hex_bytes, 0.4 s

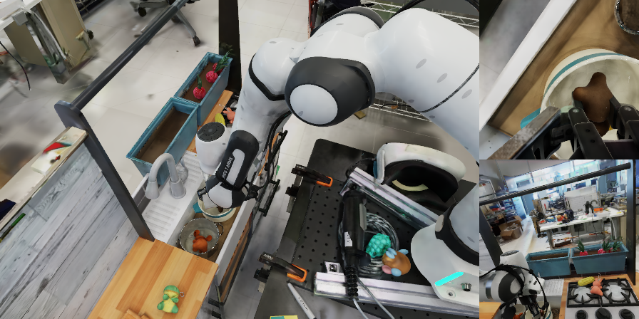R -59 949 545, 3 100 0, -95 3 -30, 27. Camera 1017, 0 80 60, 100 0 0

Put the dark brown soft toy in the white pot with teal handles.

8007FF7F88108097FFFFF
